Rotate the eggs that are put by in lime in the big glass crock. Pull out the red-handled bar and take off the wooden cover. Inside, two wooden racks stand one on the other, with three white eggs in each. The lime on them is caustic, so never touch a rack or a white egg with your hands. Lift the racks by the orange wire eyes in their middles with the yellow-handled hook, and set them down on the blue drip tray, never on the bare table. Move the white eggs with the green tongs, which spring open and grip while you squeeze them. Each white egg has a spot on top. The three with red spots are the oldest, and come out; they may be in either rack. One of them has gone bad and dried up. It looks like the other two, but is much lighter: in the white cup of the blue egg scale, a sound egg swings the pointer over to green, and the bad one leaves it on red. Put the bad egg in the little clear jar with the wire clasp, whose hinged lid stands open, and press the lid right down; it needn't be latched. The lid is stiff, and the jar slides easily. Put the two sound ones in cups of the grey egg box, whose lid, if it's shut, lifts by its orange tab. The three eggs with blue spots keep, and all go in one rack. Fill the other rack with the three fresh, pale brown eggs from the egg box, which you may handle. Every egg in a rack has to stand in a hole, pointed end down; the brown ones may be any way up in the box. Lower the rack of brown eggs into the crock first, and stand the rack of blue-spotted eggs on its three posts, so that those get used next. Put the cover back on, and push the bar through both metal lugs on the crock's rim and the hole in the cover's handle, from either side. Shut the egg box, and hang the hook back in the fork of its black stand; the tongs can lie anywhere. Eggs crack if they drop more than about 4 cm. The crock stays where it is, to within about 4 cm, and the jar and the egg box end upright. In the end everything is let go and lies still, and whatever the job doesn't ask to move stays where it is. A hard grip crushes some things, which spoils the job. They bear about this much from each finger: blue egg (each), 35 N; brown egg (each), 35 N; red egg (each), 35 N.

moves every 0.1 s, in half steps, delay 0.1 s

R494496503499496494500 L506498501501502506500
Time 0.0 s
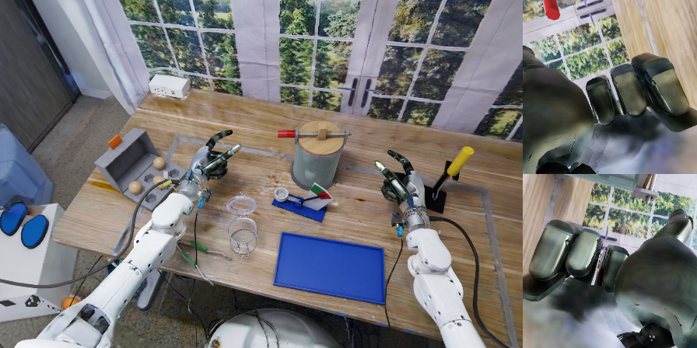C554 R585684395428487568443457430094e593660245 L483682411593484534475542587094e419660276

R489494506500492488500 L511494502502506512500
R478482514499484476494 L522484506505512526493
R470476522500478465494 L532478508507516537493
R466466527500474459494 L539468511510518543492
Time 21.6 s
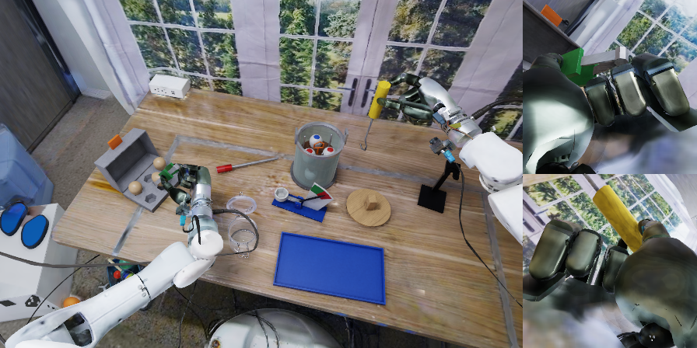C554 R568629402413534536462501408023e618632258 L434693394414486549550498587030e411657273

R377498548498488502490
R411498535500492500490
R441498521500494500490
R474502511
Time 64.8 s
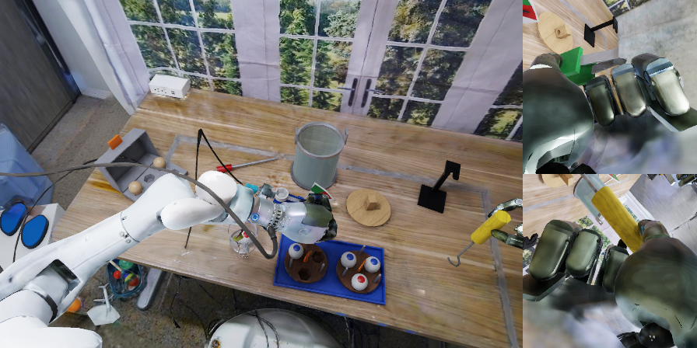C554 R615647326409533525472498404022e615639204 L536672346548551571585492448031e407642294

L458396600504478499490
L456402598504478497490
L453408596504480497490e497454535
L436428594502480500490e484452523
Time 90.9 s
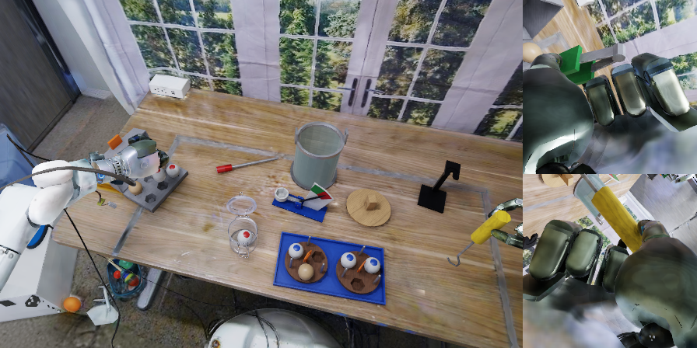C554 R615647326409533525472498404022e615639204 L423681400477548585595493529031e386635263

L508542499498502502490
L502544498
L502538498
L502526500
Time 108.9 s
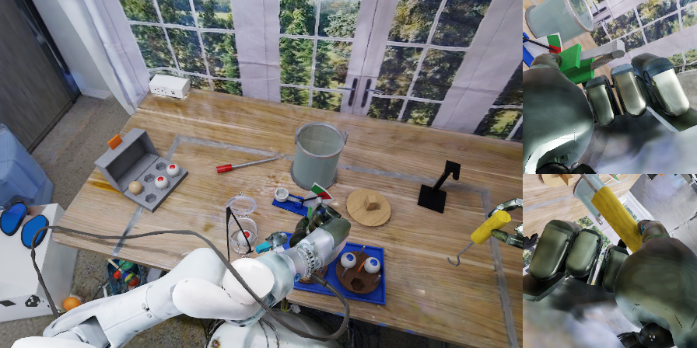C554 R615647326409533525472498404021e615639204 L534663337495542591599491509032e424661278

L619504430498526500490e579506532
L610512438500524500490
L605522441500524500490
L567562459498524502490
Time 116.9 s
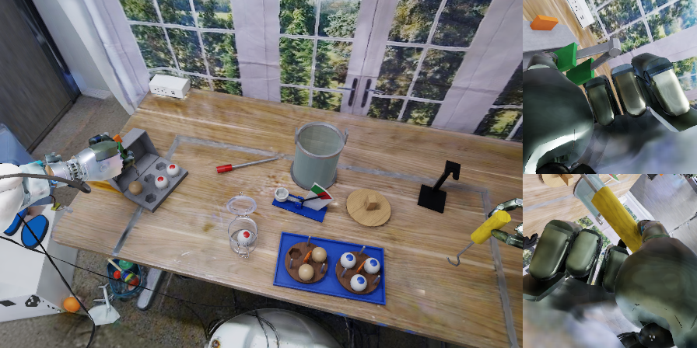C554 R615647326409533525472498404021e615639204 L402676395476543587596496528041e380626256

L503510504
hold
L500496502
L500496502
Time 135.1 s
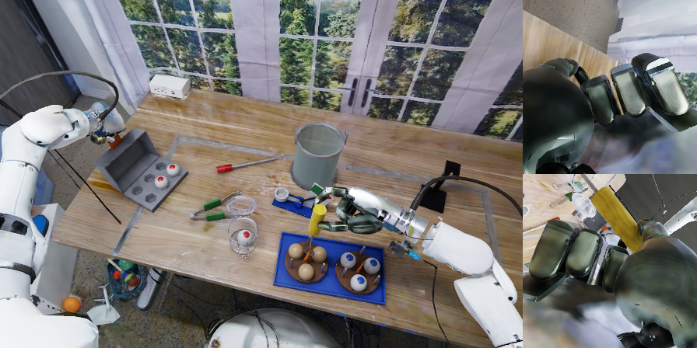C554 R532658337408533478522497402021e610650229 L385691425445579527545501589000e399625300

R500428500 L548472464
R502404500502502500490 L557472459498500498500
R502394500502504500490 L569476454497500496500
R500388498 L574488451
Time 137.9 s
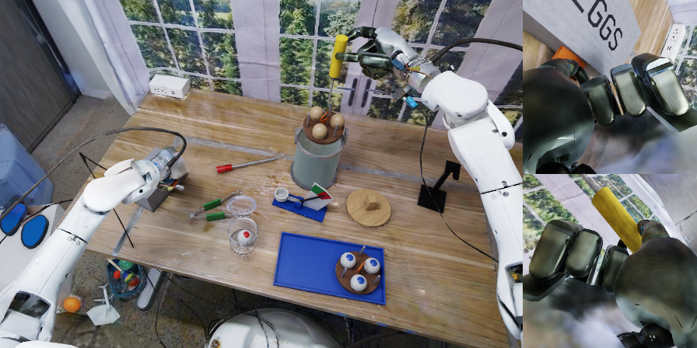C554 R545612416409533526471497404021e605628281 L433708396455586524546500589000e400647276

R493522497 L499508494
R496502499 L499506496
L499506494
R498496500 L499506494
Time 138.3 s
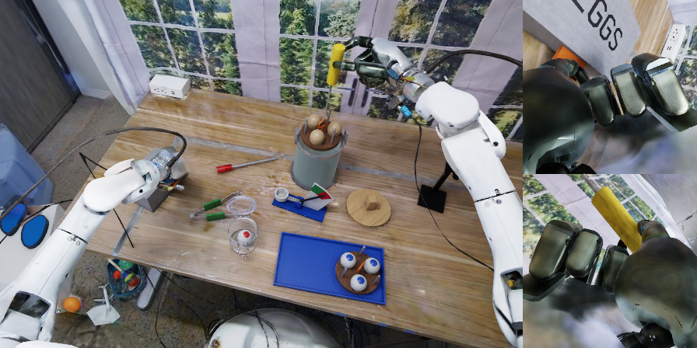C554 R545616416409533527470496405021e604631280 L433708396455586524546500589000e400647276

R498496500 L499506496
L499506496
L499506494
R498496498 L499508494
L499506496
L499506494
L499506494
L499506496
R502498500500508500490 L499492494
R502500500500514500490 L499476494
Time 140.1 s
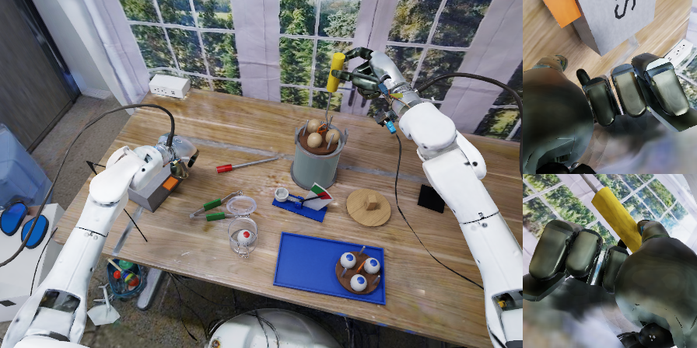C554 R546622416416532543454498411021e603638274 L447701404489599513517489598021e412654279

R493588497 L557512540494468458515
R495586497 L557522540491466461511
R496580499 L558534538489466463514
R498580498 L560542537489470465511
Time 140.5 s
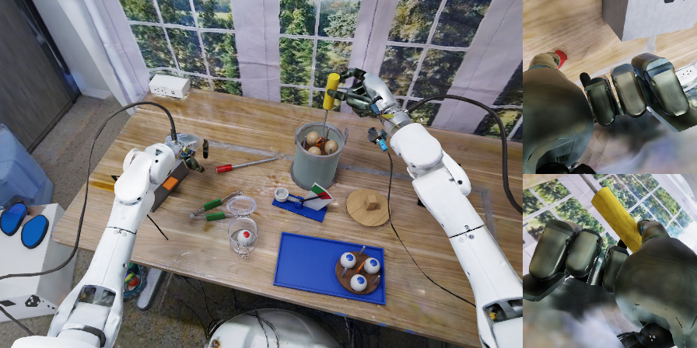C554 R545637415415532543454497411021e601642271 L459705412515598509490493599040e425659283

R498578498 L542534527491478475508e543500522
R496578499 L526522517493486485505
R496566499 L510508510499494494500
R496554501 L507502503
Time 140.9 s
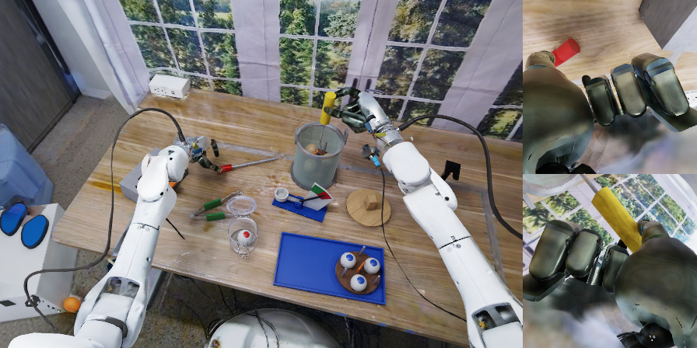C554 R545651416415532543454497411021e599645270 L466711417529595507475501597049e434660287

R496538503
R496530501
R496522501
R496520501
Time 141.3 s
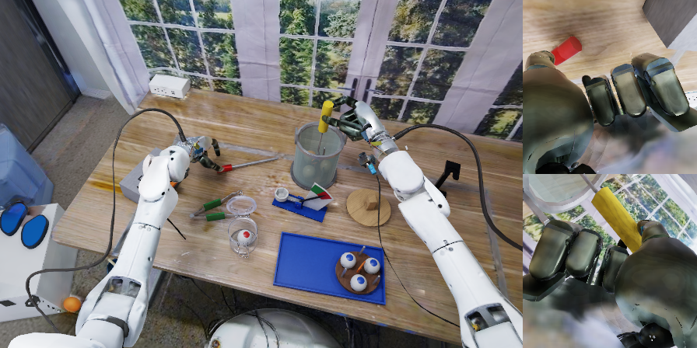C554 R545657416415532542454497411021e597647270 L467711417530595507475501597050e434660287

R499518492
R499512486
R502510479
R506510478
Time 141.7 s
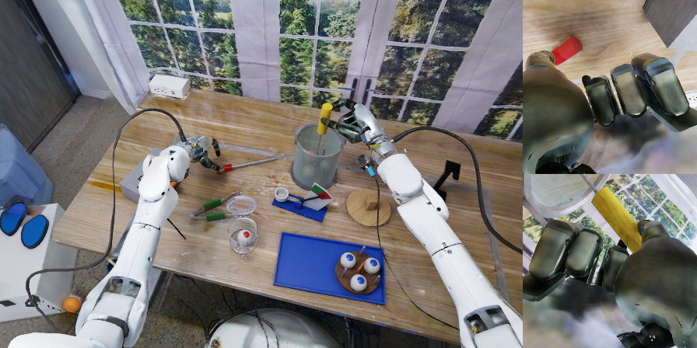C554 R545659415415532542455497411021e597647269 L467711417530595507475501597050e434660287

R506510478
R504510481
R502510487
R501508494
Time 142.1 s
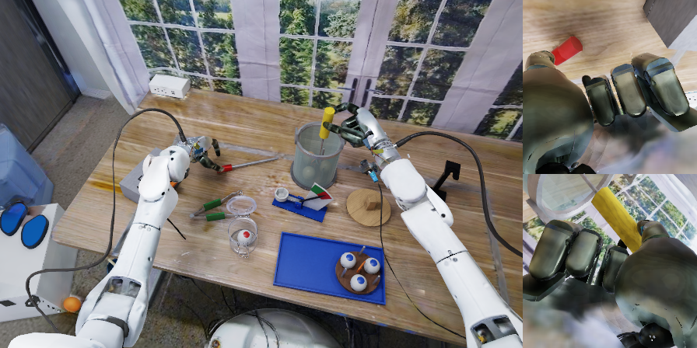C554 R546659411415532542454497411021e599648266 L467711417530595507475501597050e434660287

R502508498
R502508500
R502510498
R502510498
R502510498
R502508500
R502508500
R502508500
R500508498
R500506498
R500506498
R502506500
R502506500
R500506500
R500506500
R500504500
R498504498
R498504498
hold
R500504500
R500504500
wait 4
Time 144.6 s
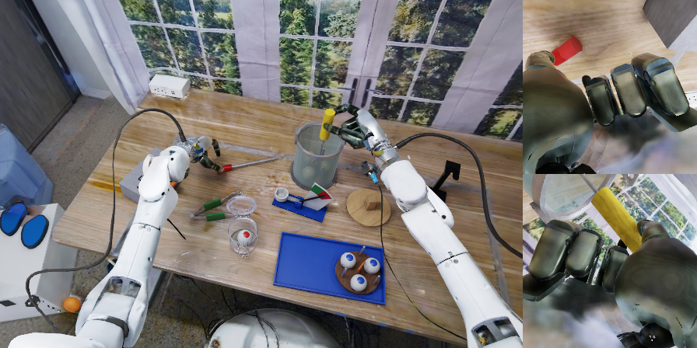C554 R546660411415532542454497411021e599648265 L467711417530595507475501597050e434660287

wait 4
R500486498 L506514501
R500470498 L513528504
R500432500 L521540504
R500402502 L527542505
R500380502 L521532504
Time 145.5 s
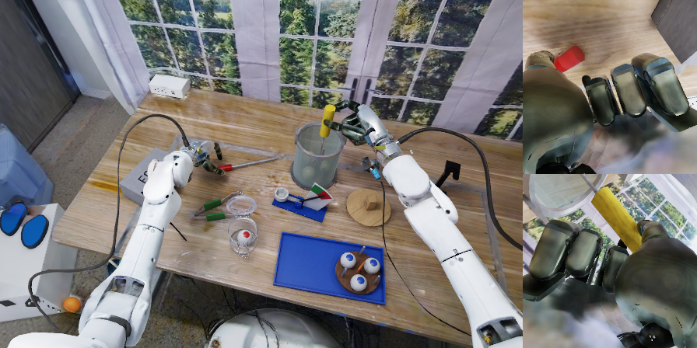C554 R546653410415533542454495411021e601647265 L468717418530595507475501597050e436660288

R502376500 L515522503
R508396478504492499490 L509508504500502500460
R514414459504484499490 L509500502500502500460
R532456423504472497490 L507498503500500500476
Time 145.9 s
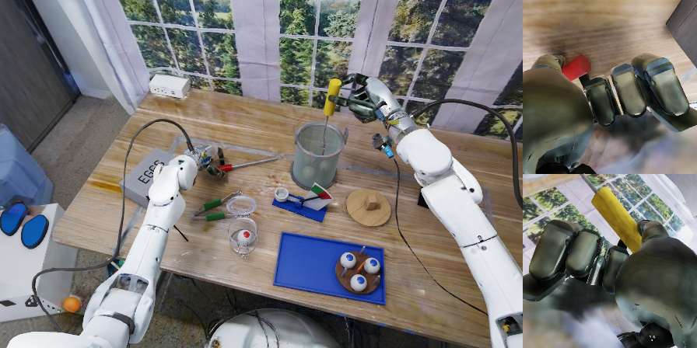C554 R545632407413532538459496409021e607641265 L470721418530595507475501597022e437660289

R541482392504462499490 L507498503500500500484
R551504382500468498490 L506498501500500500484
R551508384500474498490 L506498501500500500484
R544504380502478498490 L506498501
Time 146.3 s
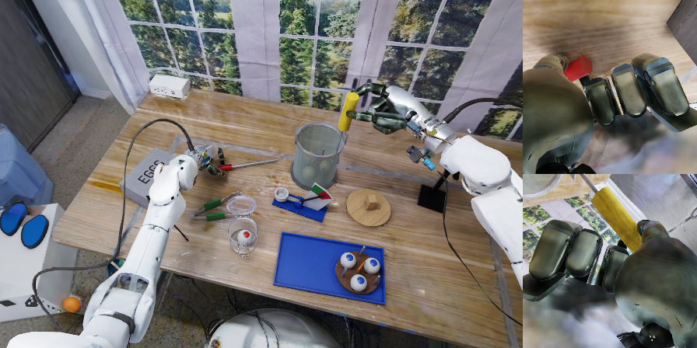C554 R551628386406532515483497402021e616637254 L470721418530595507475501597019e437659289

R542506380500484498490 L506498501
R540512380500484498490 L506498501
R538516379499484496490 L506498501
R537532387500486498490 L504498501
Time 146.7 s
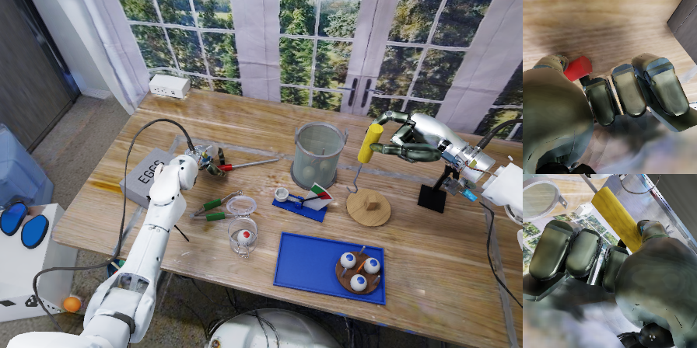C554 R559627361405532502497498400021e623632237 L470721418530595507475501597019e437660289

R534544390500486498490
R532570400498488498490
R531582408498488498490
R529588417496490501490
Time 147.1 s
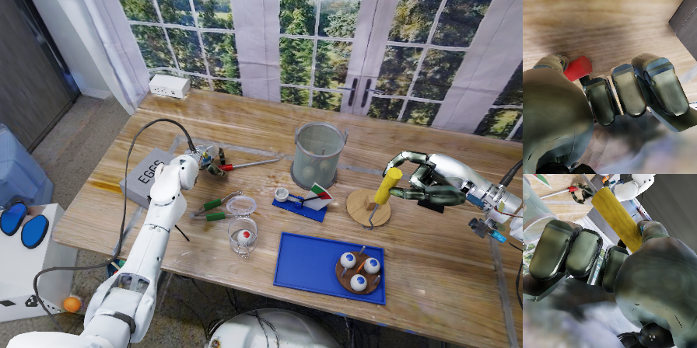C554 R565636339406533492508498400021e624630223 L470721418530595507475501597019e437659289

R527586426498492500490
R519564448
R512540469498498502490
R506516487
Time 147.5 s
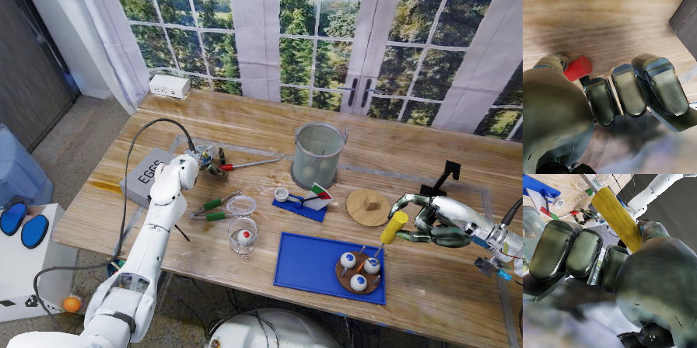C554 R569651326407533486514497401021e622633216 L471721418530595507475501597019e437659289

R502506498
hold
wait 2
R500506498
R502516498500498500490
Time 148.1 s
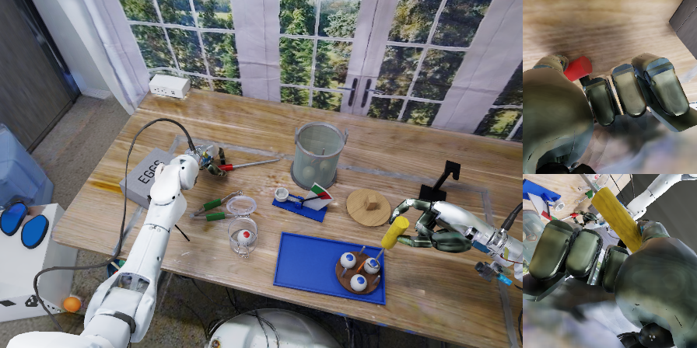C554 R569652325407533486514497401021e621634216 L471721418530595507475501597019e437659289

R502532498
R500544502
R500536502
R500522502
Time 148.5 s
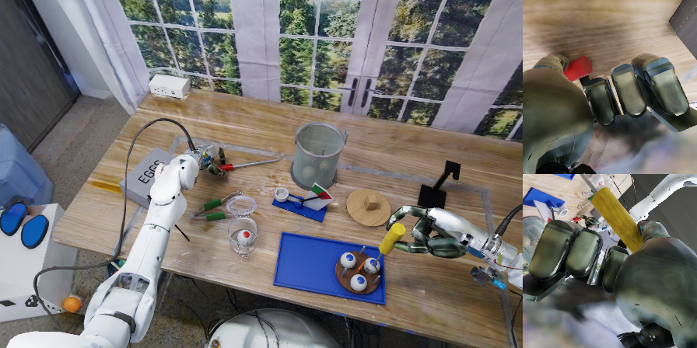C554 R570659325407533485515497401021e619637218 L471721418530595507475501597019e437659289

R495508507
R490502510
R486498513
R485498515
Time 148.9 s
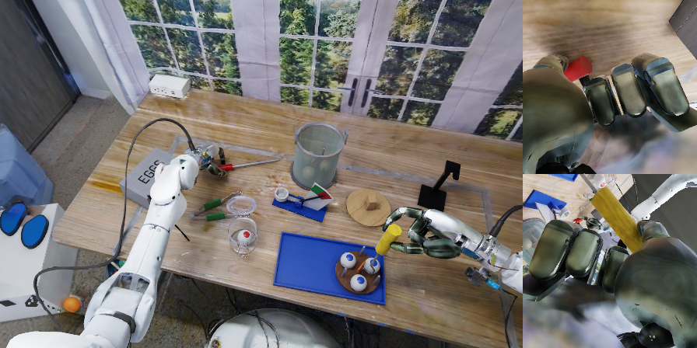C554 R569661326407533485515497401021e618639219 L471721418530595507475501597019e437659289

R484498513
R486498513
R491498508
R496498503
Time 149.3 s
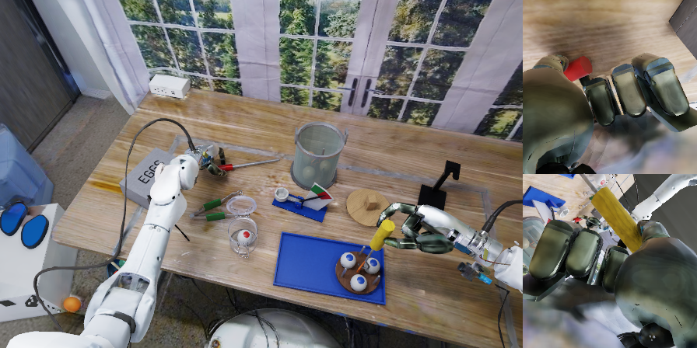C554 R566661329407533485515497401021e618640221 L471721418530595507475501597019e437659289

hold
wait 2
R498492500
R500484500
R502476500
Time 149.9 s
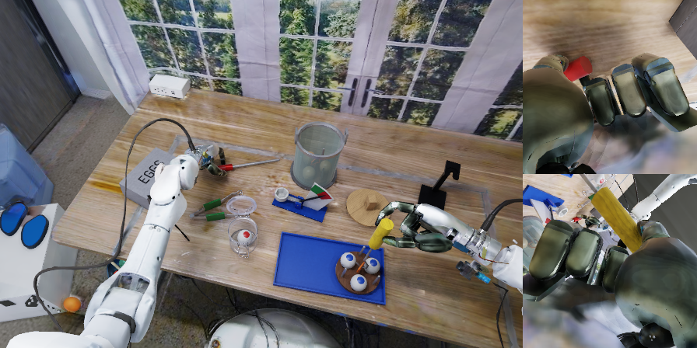C554 R565660329407532485515497401021e618640221 L471721418530595507475501597019e437659289

R502476502
R500454500
R500428500
R502406500504506499490
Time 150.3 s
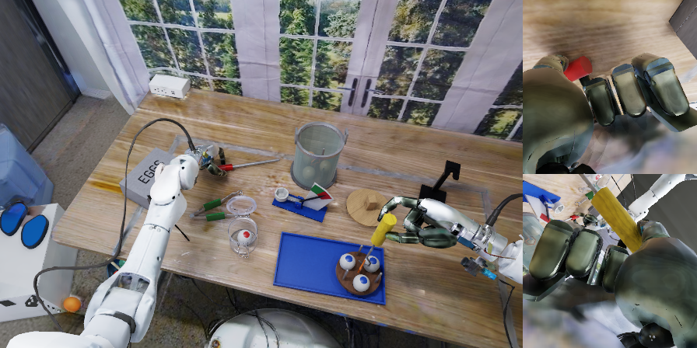C554 R565653329407532485515496401021e620636219 L471721418530595507475501597019e437659289

R502398500502508498490
R499394494502508498490
R499392494502508498490
R497394494502508498490
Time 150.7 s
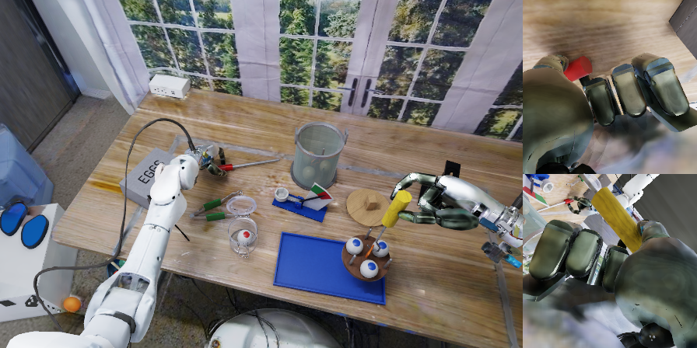C554 R566633329406532490509496400021e624626213 L471721418530595507475501597019e437659289

R498396498502508498490
R496404511502508500490
R494414522504510499490
R487432539504510497490
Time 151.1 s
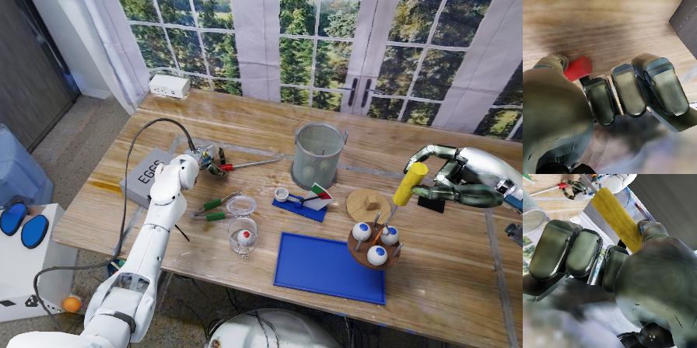C554 R565614331405532496502496400021e626620211 L471721418530595507475501597019e437659289

R483442552504508499490
R479462569502508500490
R477480584500508498490e517464570
R475494592499508496490e517456580
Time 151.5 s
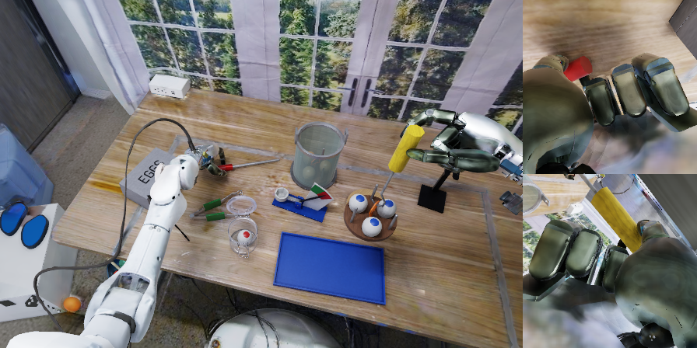C554 R562605343405532504495497400021e629613218 L471721418530595507475501597019e437659289

R474490601502508500490
R474488601504508497490
R477490606502508498490e491556602
R469480614502508502490e477584614
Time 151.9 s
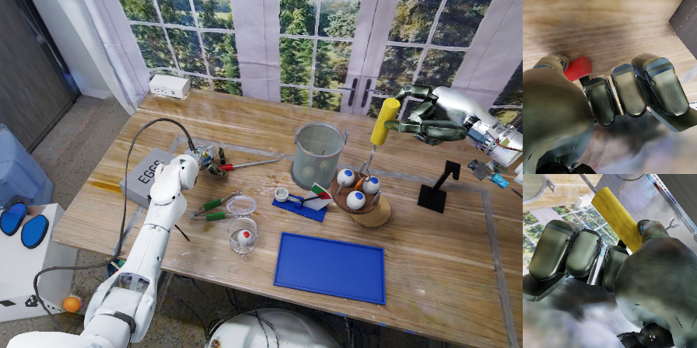C554 R558608362407534509488495401021e631608234 L471721418530595507475501597019e437659289

R459462608505506507490
R464466600507508503490
R468478602504508501490
R468480600503506504490
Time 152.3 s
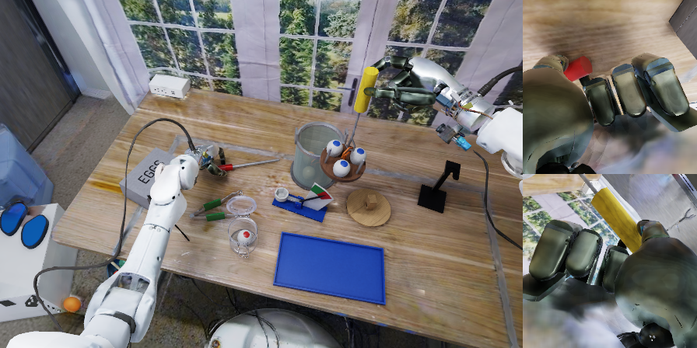C554 R554607382407534516482496402021e626620252 L471721418530595507475501597019e437659289

R470482601503508504490
R471484603502508502490
R468484602500508502490
R473502584500508502490
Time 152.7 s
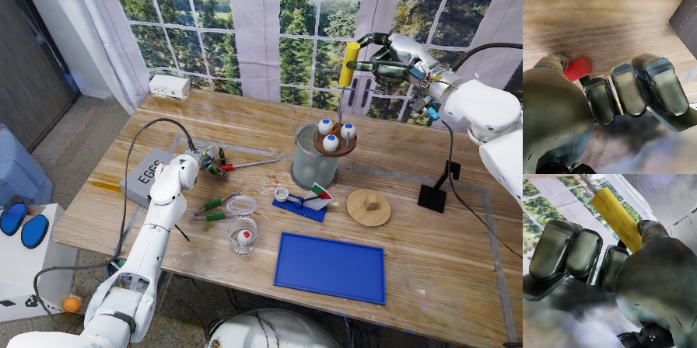C554 R548606405408533522475497403021e616623272 L471721418530595507475501597019e437659289

R478520565502508502490
R486538535502506502490
R492544510
R498532500
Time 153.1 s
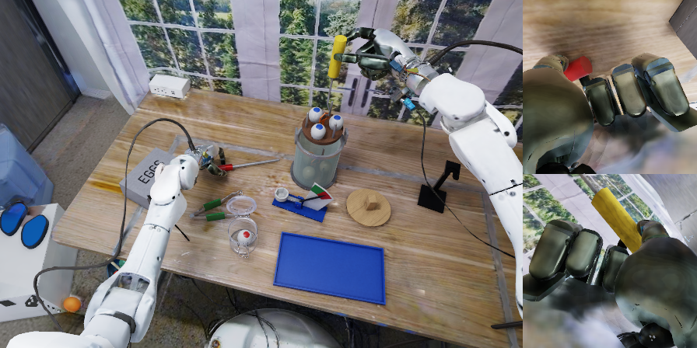C554 R544612416409533527471497404021e609624280 L471721418530595507475501597019e437659289

R500520500
hold
R500494500
R500492500
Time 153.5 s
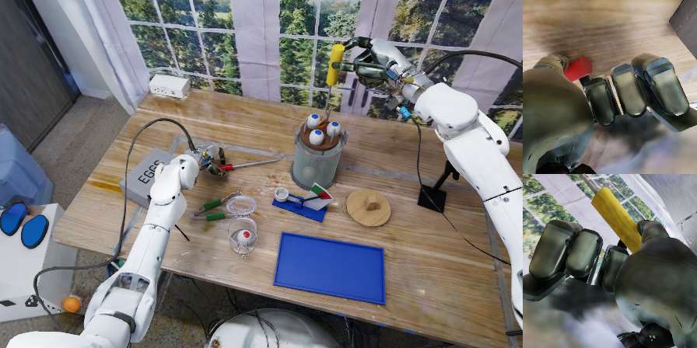C554 R544616416409533527471497404021e609625279 L471721418530595507475501597019e437659289

R500492500
R500492500
R500492500
R500494500
R500494500
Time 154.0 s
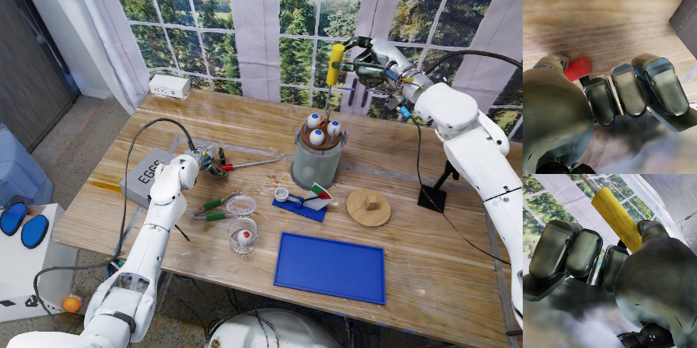C554 R544616416409533527471497404021e609625279 L471721418530595507475501597019e437659289

R500496500
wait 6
R500500500500508500490
R500502500498514500490
R499510496498522498490
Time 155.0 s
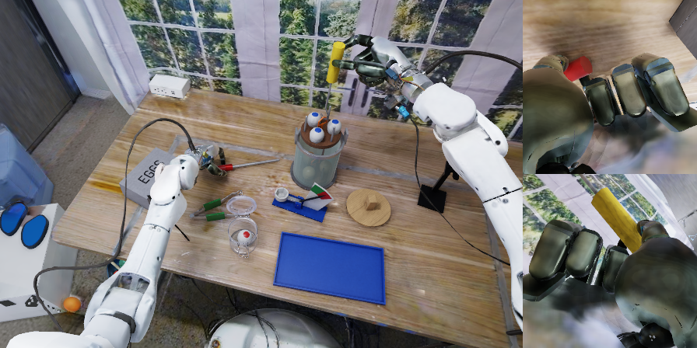C554 R544615416410532531467497406021e609626278 L471721418530595507475501597019e437659289

R502514498498530498490
R497526494500518500490
R493534493
R500548498
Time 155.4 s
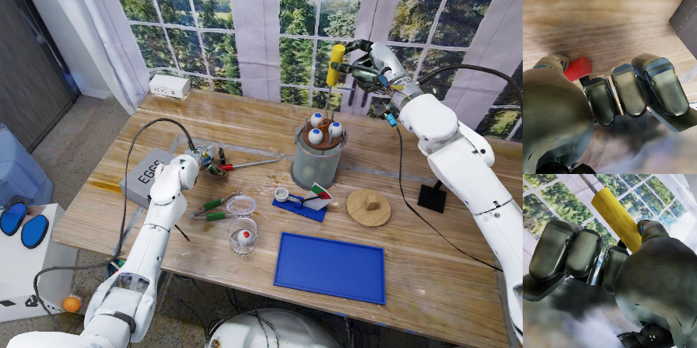C554 R545617416416532543453497412021e609630275 L471721418530595507475501597019e437659289

R500554500
R500570500
R498580500
R500580500
